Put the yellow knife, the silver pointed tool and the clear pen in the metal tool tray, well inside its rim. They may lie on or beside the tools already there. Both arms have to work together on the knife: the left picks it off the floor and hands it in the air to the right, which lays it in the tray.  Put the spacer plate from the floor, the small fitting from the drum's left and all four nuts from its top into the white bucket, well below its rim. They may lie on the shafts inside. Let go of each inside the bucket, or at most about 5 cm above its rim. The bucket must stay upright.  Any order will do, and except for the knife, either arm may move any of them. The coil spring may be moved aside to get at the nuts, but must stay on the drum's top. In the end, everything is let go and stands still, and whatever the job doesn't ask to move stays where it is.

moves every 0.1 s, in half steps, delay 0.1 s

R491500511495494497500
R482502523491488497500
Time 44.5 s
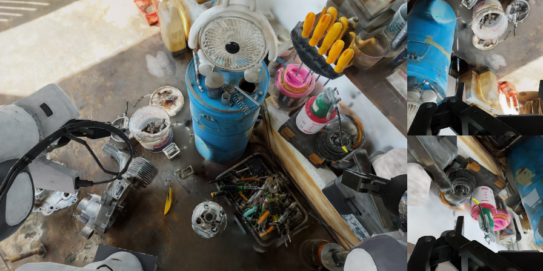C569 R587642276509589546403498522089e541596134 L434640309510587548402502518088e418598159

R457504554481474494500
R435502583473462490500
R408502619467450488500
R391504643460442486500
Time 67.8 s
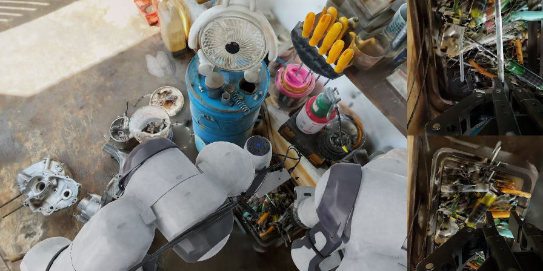C569 R580764262500600500427500432025e568599252 L551770303513599495414509449007e489615263

L551636540
L546610531499494503493
L542590526
L539564523500494500493
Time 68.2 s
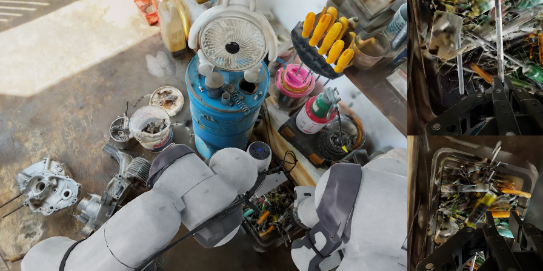C569 R580764262500600500427500432025e568599252 L553792306511599494413507451007e495635267

L536546520500494500493
L533522517499492498493
L530508515497492499493
L530498515497492499493
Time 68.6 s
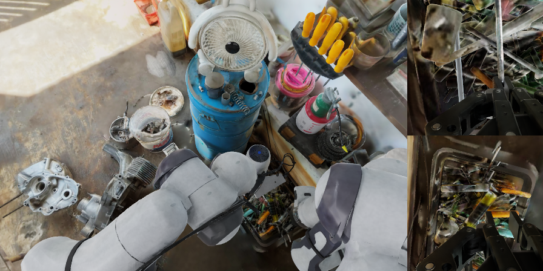C569 R580764262500600500427500432025e568599252 L554800307511599495413507452007e496644267

L528494514497492499493
L525494513498492501518
L525496511498492501518
L520498510498492501518
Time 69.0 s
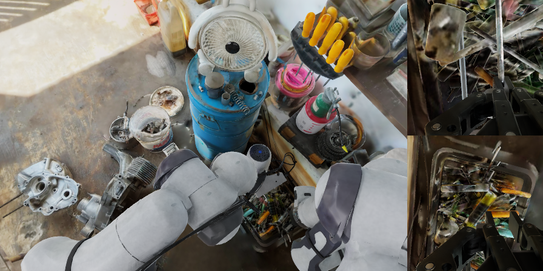C569 R580764262500600500427500432025e568599252 L555799308511599495413507451012e496644267

L515500508500496500507
L508504504
L502506499
L499504498
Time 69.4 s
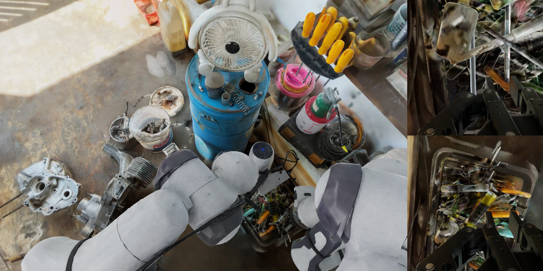C569 R580764262500600500427500432025e568599252 L558799309511599494414507449024e496645267

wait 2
L498496501
L498496501
L498496501
L498496501
L500496500
L499496498
L499496498
L499496498
L499496498
L499496498
L499496498
L499496498
L499496498
L499496498
L497496499
L497480499
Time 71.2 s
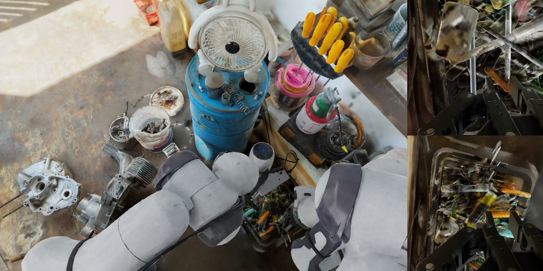C569 R580764262500600500427500432025e568599252 L558799309511599495414507449024e496646267

L497462497
L485428494500506500500
L474398492501512502500
L437374483503526503500
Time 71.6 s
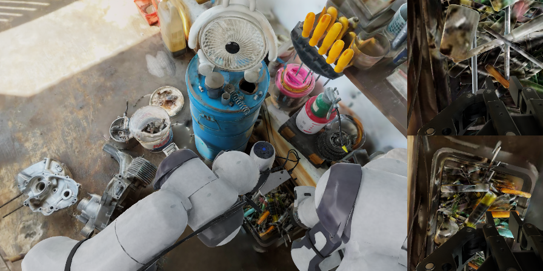C569 R580764262500600500427500432025e568599252 L558793309511599495413508450024e495638266

L403362475506540504500
L367360468508550506500
L342362461508558506500
L331368459508564504500
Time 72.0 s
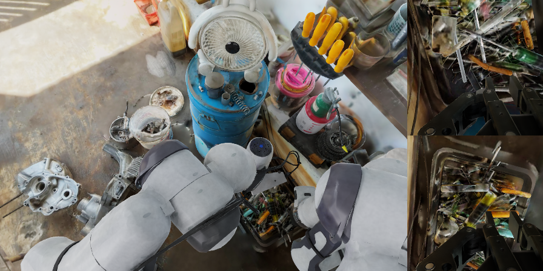C569 R580764262500600500427500432025e568599252 L547776307509600497406507468024e490621265

L326374458506566500500
L326382458503570497515
L326390458501572496515
L329412461498570494515
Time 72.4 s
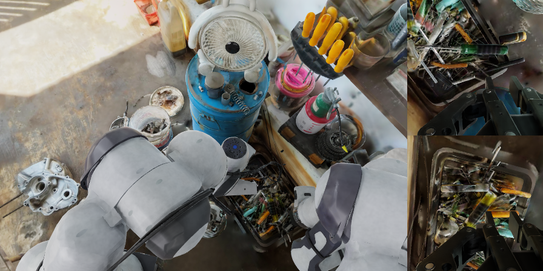C569 R580764262500600500427500432025e568599252 L522760302506600498400506503031e475600263

L333430466497566492500
L338476469497552492500
L343516470496540493500
L359568468496522495500
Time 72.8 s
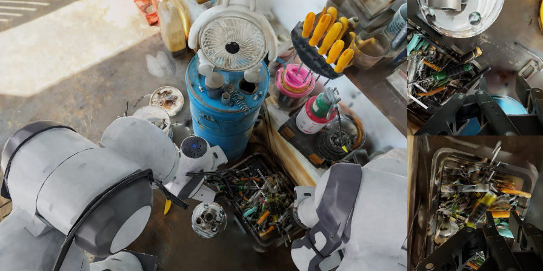C569 R580764262500600500427500432025e568599252 L495751296507600493406509534039e456589264

L377604467495508497500
L399638468496496501500
L410666471497488503500
L418684474500482506500
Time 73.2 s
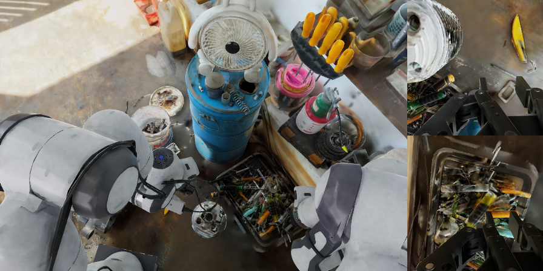C569 R580764262500600500427500432025e568599252 L473762288506599491407509537039e450595273

L420696476503478509500
L427696484504478511500
L433692488506476513500
L446676495506480513500
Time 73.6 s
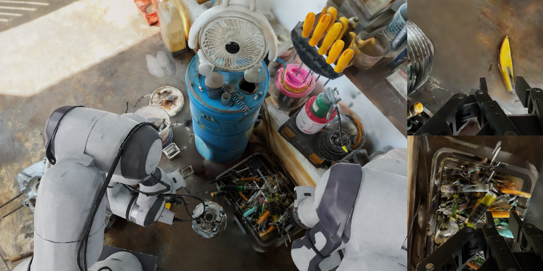C569 R580764262500600500427500432025e568599252 L460785281504600491404506527039e453618289

L454660500508482512500
L468636506508488510500
L477618514507494508500
L485594518506496506500
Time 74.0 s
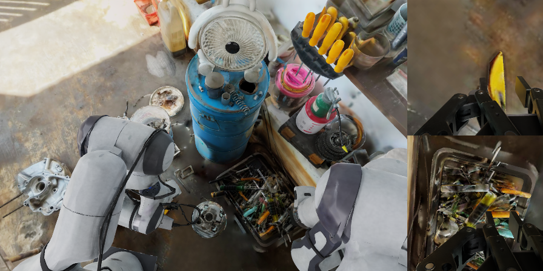C569 R580764262500600500427500432025e568599252 L455805278501600492402503521039e456642295

L487574519506496506500
L489552518504496505500
L488536515504496505500
L488526515504496505500
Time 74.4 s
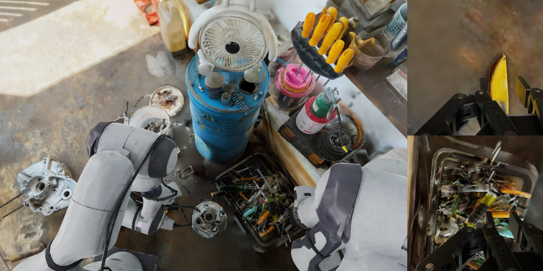C569 R580764262500600500427500432025e568599252 L454813278501600493402503520039e456651296

L487520513504496505500
L487520511504496505500
L487520511504496505500
L490520508502498506500
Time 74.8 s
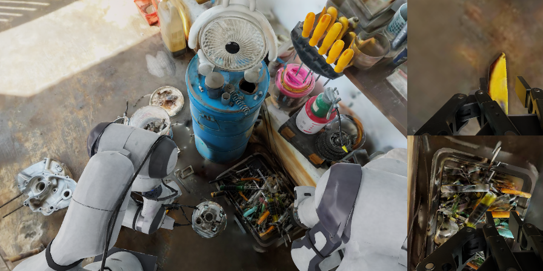C569 R580764262500600500427500432025e568599252 L454814279501600494402502520039e456652296

L493516504
L498512501
L500504500
L500500500
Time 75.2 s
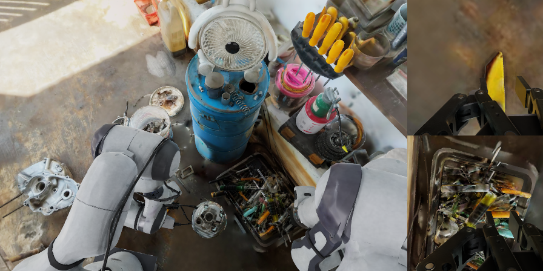C569 R580764262500600500427500432025e568599252 L453817280499600495402500519039e458654295

L498496501
L498494501
L498494501
L500494500
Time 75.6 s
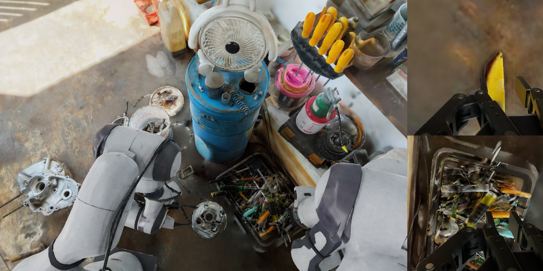C569 R580764262500600500427500432025e568599252 L453817280498600495402499519039e458654295

L499494498
L499494498
L499494498
L499494498
L503504497
L505512496500498500500
L505516496
L505522496
L507528496
L507532496
L507536496
L507536496
L507534496
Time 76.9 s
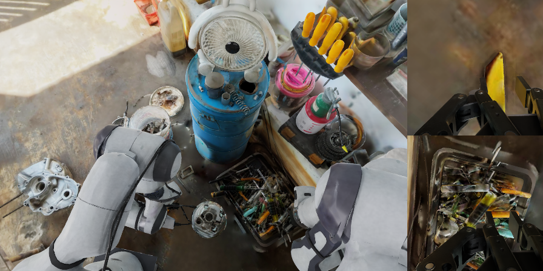C569 R580764262500600500427500432025e568599252 L453819280498600495402499519039e458656295

L507530496
L507526496
L507522496
L507520496
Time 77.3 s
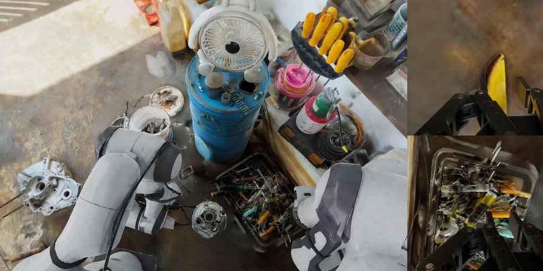C569 R580764262500600500427500432025e568599252 L453820280498600495402499519039e458658295

L507518496
L507518496499498498460
L504516494499498498460
L503512495500498500461
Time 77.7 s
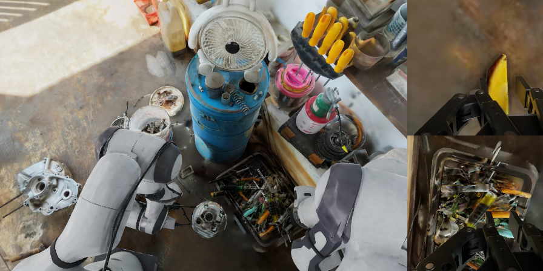C569 R580764262500600500427500432025e568599252 L453821280499600495402500519033e458658295

L501510497500498500473
L501510497500498500473
L501510497500500500473
L501510497
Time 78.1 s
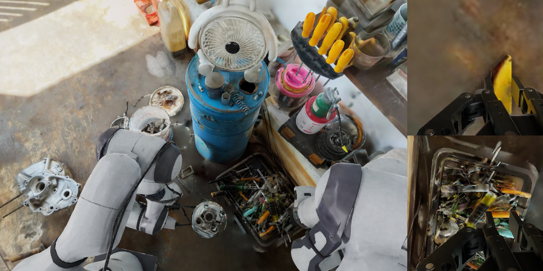C569 R580764262500600500427500432025e568599252 L454821280499600495402499518027e458658295

L501510497
L501510497
L501510497
L501510497
L501510497
L501510497
L501510497
L501510497
L501510497
L501510497
L501510497
L501510497
L501510497
L501510497
L501510497
L501510497
L501492497
L502474499
L503438497
L505404496498504501490
L515370480496524499490
L521344468491546499490
L527336472490568495490
L528336482489582491490
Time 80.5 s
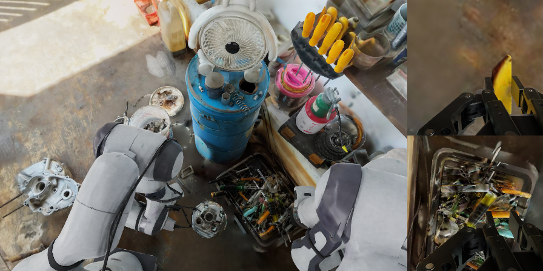C569 R580764262500600500427500432025e568598252 L456811278499600494405501530027e460648294

R497486503 L528336514492596488490
R495470504503496501500 L526334542496606487490
R470440525515486506500 L540338565499610485490
R444412542525474513500 L555344577504612486490
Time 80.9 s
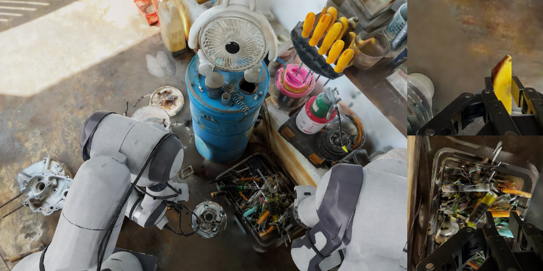C569 R580763263500600501428500431025e568597251 L463794281502600490430508571027e461628290

R401410570539460523500 L581360581510612491490
R369416594547448533500e515476470 L598378579513612494490
R349450604539446542525 L615408567515604499490
R340486608526450548525 L628434557514594504490
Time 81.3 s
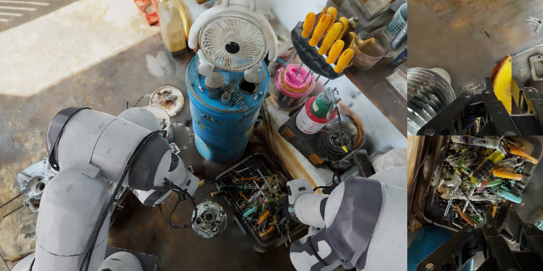C569 R565751275488598518443508418025e568591245 L476777295503600493479507597027e459610282

R350516606512460544525 L624456543513578508490
R354542607501472542513e588608570 L616470533511566509490
R361566590495480535500e577622580 L592474529509550508490
R370580579493486530500 L571472529507540508490
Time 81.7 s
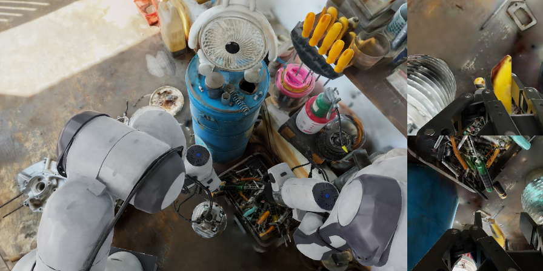C569 R544748289467592521461507408050e575596248 L497771301499600498516502599027e466605276

R397588557495492523500 L543472528506528504490
R416592534493496517500 L524472528503520503490
R438582516494500513500e537594547 L504476520503514503490
R454568509495502510500e530576534 L496480514503510501490
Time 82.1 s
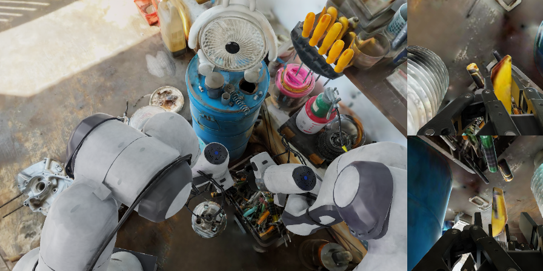C569 R530757299459589518466503406050e580608256 L506770304497600500528501596027e469605274

R467546502497500509500 L490482509503508501490
R479528501497502509500 L488482508503508501490
R489518504498502507500 L488482508503508501490
R489514504500502506500e509524510 L488482508503506501490
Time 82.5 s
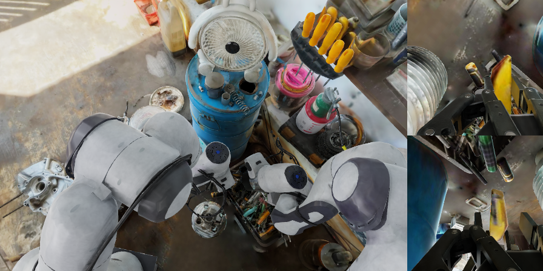C569 R527763299458589516466501406050e582614259 L506769304497600500530501596027e469605274

R485512501498502507500e506524511 L490482509
R483512499498502507500 L492482507
R482512497498502507500 L494486502
R483510499498502507500 L499490496
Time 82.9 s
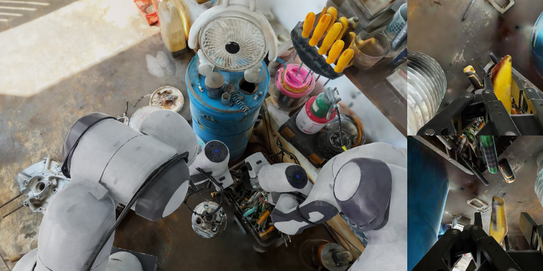C569 R527763299457589517466501406050e583615259 L505768306497600501532500595027e468604274

R487508500 L499494492
R492502501 L499498490
R496498501 L497502492
R500494500 L499502496
